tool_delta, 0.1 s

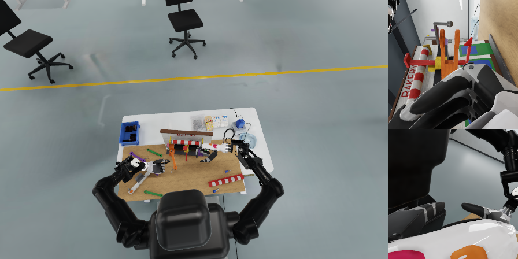R 25 921 325, -67 23 -71, -74 -25 62, 23, tips -25 122 188, -26 166 195, -32 130 140, -50 131 137, -69 135 136. L -173 1160 399, 91 -3 41, -1 100 9, 31, tips 25 121 190, 26 172 195, 33 132 138, 50 134 137, 68 137 134. Camera 1314, 0 87 49, 100 0 0

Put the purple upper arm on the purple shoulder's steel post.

R500500500500500500505t500500500i500499500 L491509484492513512507t500501500i500499500
